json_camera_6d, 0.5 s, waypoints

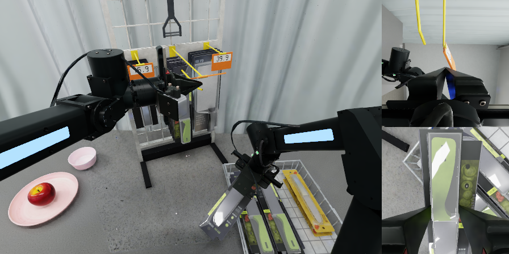R 199 173 676, -5 59 81, 74 56 -37, 42. L 14 -98 449, 93 -21 29, 0 -81 -58, 0. Camera 709, -1 -80 -60
{"right": {"position": [0.199, 0.173, 0.676], "rotation": [0.671, -0.579, 0.463, 0.740, 0.564, -0.365], "gripper": 0.042}, "left": {"position": [0.014, -0.098, 0.449], "rotation": [-0.360, -0.545, 0.757, -0.002, -0.811, -0.585], "gripper": 0.000}}

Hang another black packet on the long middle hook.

{"right": {"position": [0.181, 0.153, 0.638], "rotation": [0.983, 0.067, 0.169, -0.026, 0.972, -0.234], "gripper": 0.000}, "left": {"position": [0.014, -0.099, 0.449], "rotation": [-0.361, -0.545, 0.757, -0.002, -0.811, -0.585], "gripper": 0.000}}
